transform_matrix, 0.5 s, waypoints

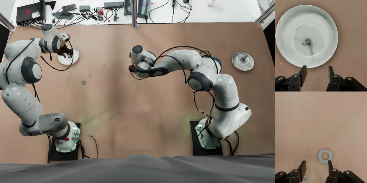R 459 -8 47, 0 0 -100, 0 -100 0, 48. L 592 561 105, -1 1 -100, 1 -100 -1, 48. Camera -143 -3 1309, 33 0 -95, -2 -100 -1
right matrix: 1.000 -0.001 0.002 0.459 -0.001 -1.000 0.000 -0.008 0.002 0.000 -1.000 0.047; gripper: 0.048
left matrix: 1.000 0.007 -0.011 0.592 0.007 -1.000 0.009 0.561 -0.011 -0.009 -1.000 0.105; gripper: 0.048

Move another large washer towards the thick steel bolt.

right matrix: 1.000 0.006 -0.006 0.462 0.006 -1.000 -0.002 -0.023 -0.006 0.002 -1.000 0.047
left matrix: 1.000 0.006 0.004 0.517 0.006 -1.000 0.009 0.520 0.004 -0.009 -1.000 0.094
